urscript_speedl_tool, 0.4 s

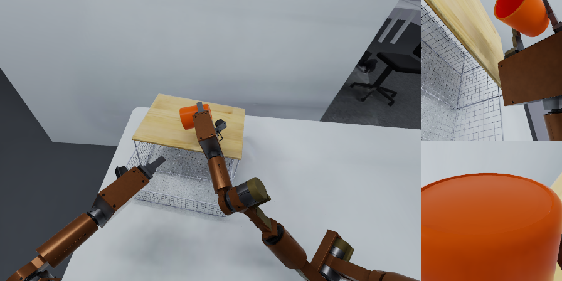R 14 387 473, -23 -9 97, 32 93 16, 57. L -103 431 293, 51 15 85, 45 -89 -11, 84. Base. Head -12 48. Camera 681, 7 73 68, 100 -10 0

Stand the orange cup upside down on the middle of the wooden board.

speedl(in_tool([-0.013, 0.022, 0.058, 0.03, -0.25, -1.00]), a=5) # right
rq_move(116) # right
speedl(in_tool([-0.101, -0.162, -0.073, 0.18, 0.16, 0.65]), a=5) # left
rq_move(0) # left
set_base([0.000, 0.000, 0.003])
set_head([0.00, 0.00])
